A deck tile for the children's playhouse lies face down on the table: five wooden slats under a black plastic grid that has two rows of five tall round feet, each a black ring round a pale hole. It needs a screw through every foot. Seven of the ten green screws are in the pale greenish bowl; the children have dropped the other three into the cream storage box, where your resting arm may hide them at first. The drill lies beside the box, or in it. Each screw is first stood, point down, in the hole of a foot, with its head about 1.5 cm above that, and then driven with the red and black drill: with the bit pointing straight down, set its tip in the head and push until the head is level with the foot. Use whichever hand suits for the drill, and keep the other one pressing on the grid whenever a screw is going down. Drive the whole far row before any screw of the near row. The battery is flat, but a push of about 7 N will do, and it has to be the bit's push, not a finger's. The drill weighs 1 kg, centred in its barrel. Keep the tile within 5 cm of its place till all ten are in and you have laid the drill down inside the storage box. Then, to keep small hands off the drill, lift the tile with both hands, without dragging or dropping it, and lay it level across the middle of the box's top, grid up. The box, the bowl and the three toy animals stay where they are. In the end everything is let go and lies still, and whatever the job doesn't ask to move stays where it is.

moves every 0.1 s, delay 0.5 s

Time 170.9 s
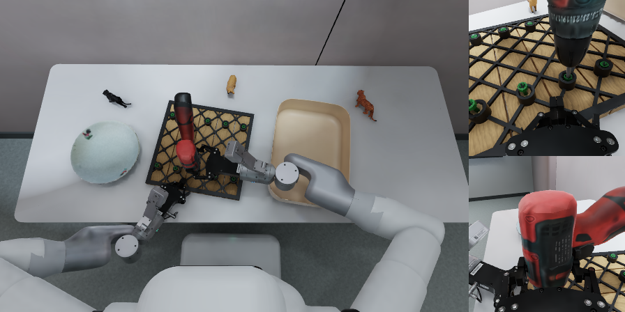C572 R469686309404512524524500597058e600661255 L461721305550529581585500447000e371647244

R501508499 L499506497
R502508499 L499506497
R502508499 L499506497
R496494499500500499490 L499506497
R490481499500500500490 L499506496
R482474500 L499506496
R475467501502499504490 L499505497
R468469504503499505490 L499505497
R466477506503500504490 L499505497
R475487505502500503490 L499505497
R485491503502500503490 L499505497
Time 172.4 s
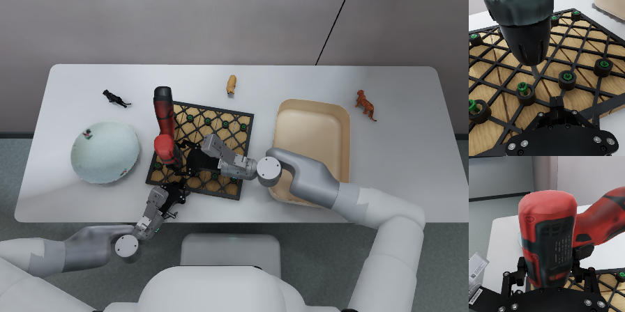C572 R454679311404513523523500597058e592662262 L461721305551529581585500447000e371647244

R497488500501499503490 L499506496
R497488500501499503490e498504498 L499506497
R498488501502500503490e499504498 L499506497
R498488501501500503490 L499506496
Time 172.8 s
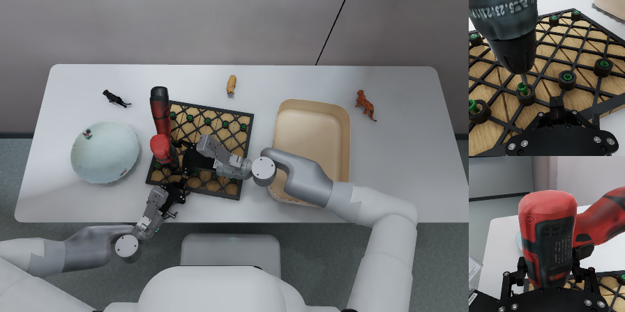C572 R454682312404514524524500597058e590663263 L461721305551529581585500447000e371647244

R498491500 L499506496
R499494500 L499506497
R499496500 L499507497
L499507496
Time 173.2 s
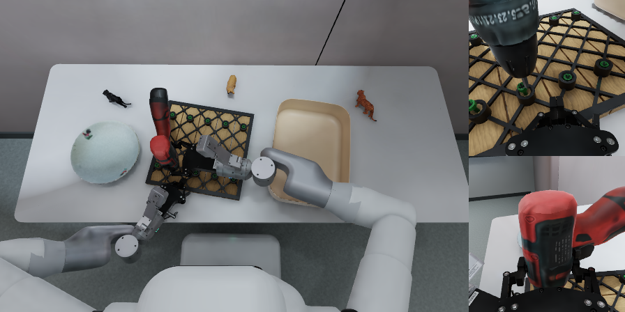C572 R453682312404513523524500597058e589664263 L461721305551529581585500447000e371647244

L499507496
L499507497
L499507497
R500505500 L499506496
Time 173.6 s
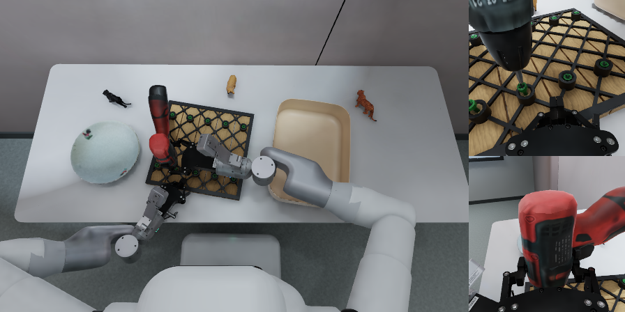C572 R453680312403511523523500597058e589664263 L461721305551529581585500447000e371647244

R501510500 L499506496
R501512500 L499506497
R501513500 L499506497
R502514501499501498490 L499506496
R503517503 L499506496
R504523503499501497490 L499506497
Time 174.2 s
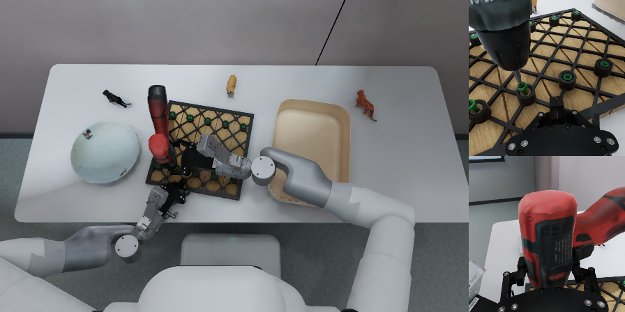C572 R453680312403510523523499597058e589665263 L461721305550529581585500447000e371647244

R505526504498501496490 L499506497
R504521502498501497490 L499506497
R502513500 L499506496
R502512499 L499506496
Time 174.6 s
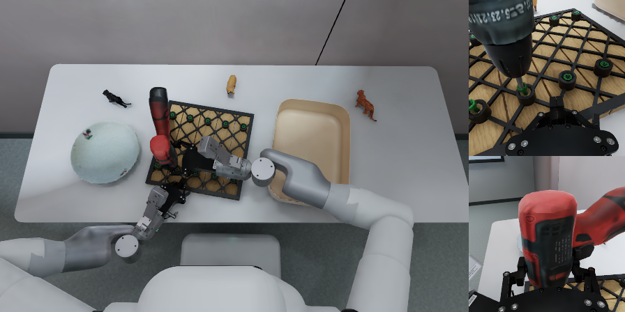C572 R453683312403510523523499597058e588666262 L461721305550529581585500447000e371647244

R502512500499500497490 L499506497
R502512500499500497490 L499506497
R502512500499500497490 L499506497
R503512500499501497490 L499506496
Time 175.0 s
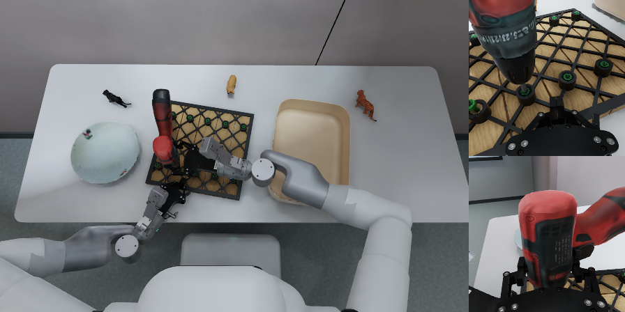C572 R453686312403510524524500597058e588667262 L461721305550529581585500447000e371647244

R503511500499501497490 L499506496
R502511500 L499506497
R503511500 L499506497
R503511500 L499506496
R497496499499500499490 L499506496
R492481499500499500490 L499506497
R483474500 L499506497
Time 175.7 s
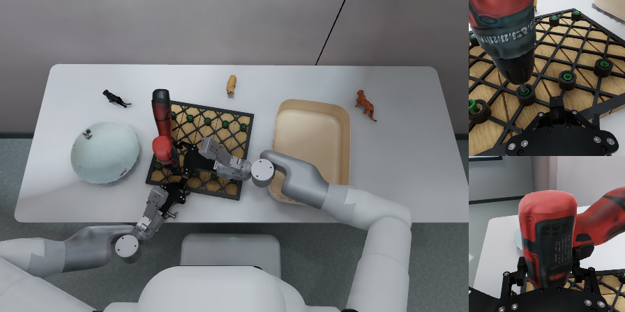C572 R453686313403510524524499597058e588666262 L461721305550529581585500447000e371647244

R475467501501499503490 L499505496
R468469503502500504490 L499505496
R465477507502500503490 L499505497
R475487506 L499505497
R485490504502500503490e486506502 L499505497
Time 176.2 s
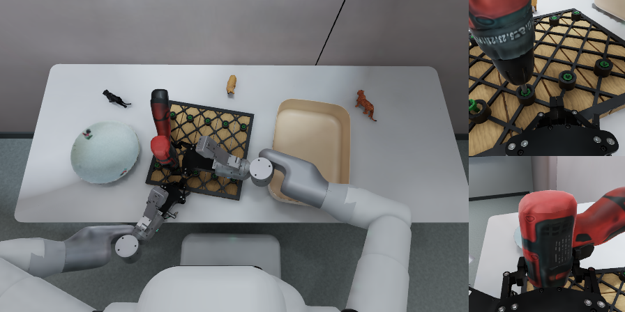C572 R451685313404514524524501597058e586666264 L461721305550529581585500447000e371647244

R494496504502501502490e493506498 L499506497
R497498501 L499506497
R498494501 L499506497
R498491501501500503490 L499506497
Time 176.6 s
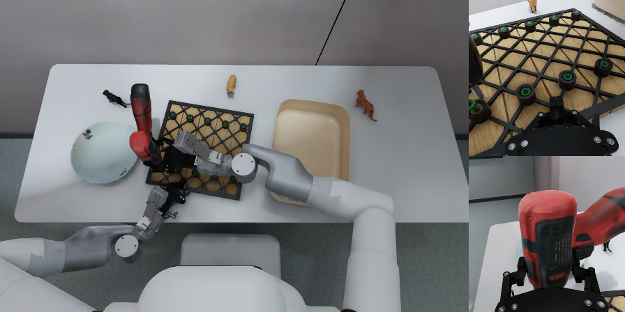C572 R439680313403513523523500597058e578667268 L461721305550529581585500447000e371647244

R498489500501499503490 L499507497
R498489500501499503490 L499507497
R498488500501500503490 L499507497
R498488500501500503490 L499506497
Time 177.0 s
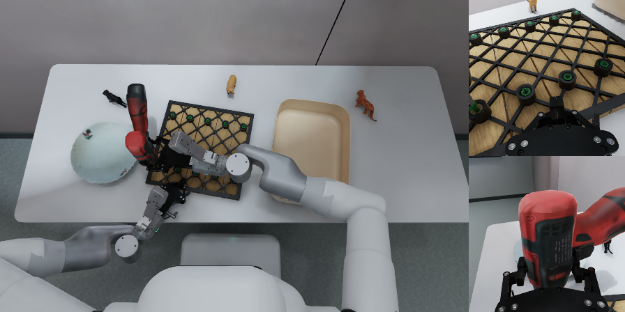C572 R438682315404513524524499597058e575668268 L461721305550529581585500447000e371647244

R498490500 L499506497
R499493500 L499506497
R499495500 L499506497
R500497500 L499506497
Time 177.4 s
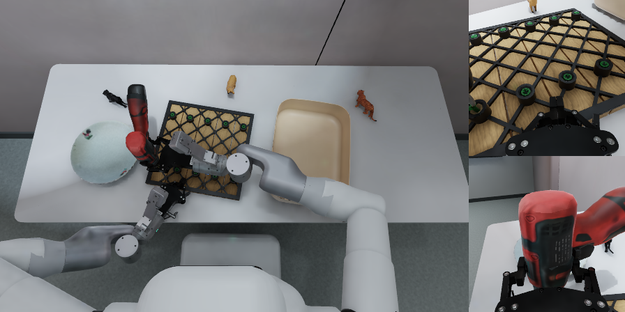C572 R438682315404512524524499597058e575668268 L461721305550529581585500447000e371647244

L499506497
L499506497
L499506497
L499506497
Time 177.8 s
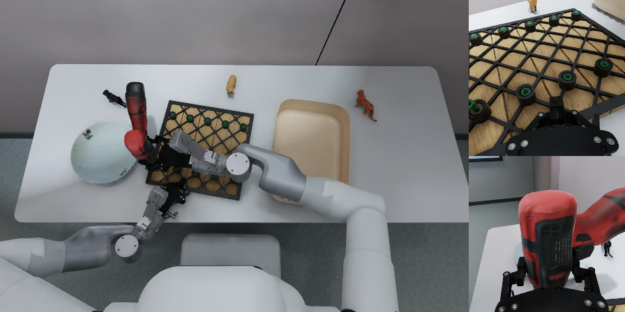C572 R437680315403511523524499597058e575668268 L461721305550529581585500447000e371647244

R500505500 L499506497
R500510500 L499506497
R500514501 L499506497
R500515499 L499506497
R501515500499500498490 L499506497
R502518501 L499505497
